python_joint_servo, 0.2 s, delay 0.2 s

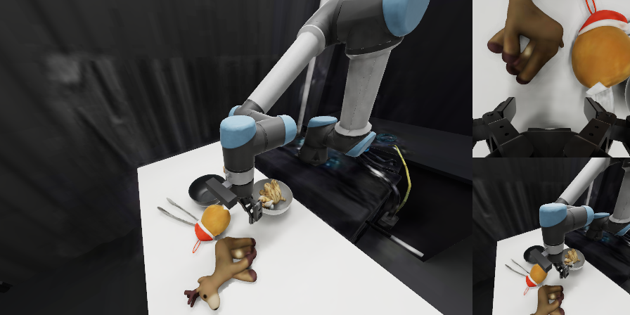R joints -182 -69 108 -129 -90 -14, 561 119 128, 1 0 -100, 21 -98 0, 85. Camera 698 354 524, -40 -72 -56, -85 52 -6
arm.servo_j([-3.169, -1.212, 1.884, -2.247, -1.571, -0.238])
arm.gripper.move(0.085)

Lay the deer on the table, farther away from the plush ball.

arm.servo_j([-3.072, -0.920, 1.490, -2.140, -1.567, -0.246])
